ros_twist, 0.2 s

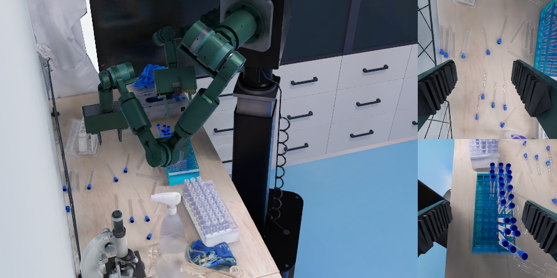R 255 49 200, -28 58 -77, 90 44 1, 80. L 428 296 233, 15 -26 -95, -87 -49 -1, 59. Base. Head 11 65. Camera -223 1655 1352, 18 -78 -61, -97 -22 0

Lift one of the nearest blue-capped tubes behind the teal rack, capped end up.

right_twist: {linear: {x: 0.000, y: 0.000, z: 0.000}, angular: {x: 0.00, y: 0.00, z: 0.00}}
right_gripper: {position: 0.080}
left_twist: {linear: {x: 0.007, y: -0.142, z: -0.114}, angular: {x: 0.01, y: 0.02, z: -0.18}}
left_gripper: {position: 0.050}
cmd_vel: {linear: {x: 0.000, y: 0.000}, angular: {z: 0.00}}
head: {pan: 0.00, tilt: 0.00}
